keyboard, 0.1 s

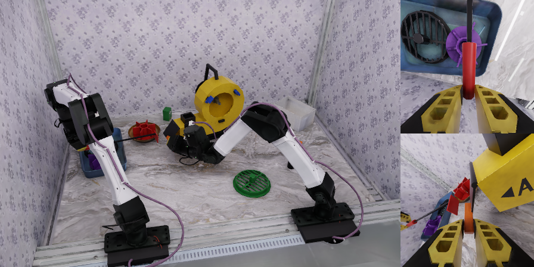R -113 866 1139, -63 29 72, 69 64 34, 14. L -442 819 1049, 13 99 3, 44 -3 -90, 18. Camera 941, 0 58 81, 100 0 0

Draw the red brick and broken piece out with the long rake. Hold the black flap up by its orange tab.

R> a2 r3 s1 k2 j3 x14 L> x18
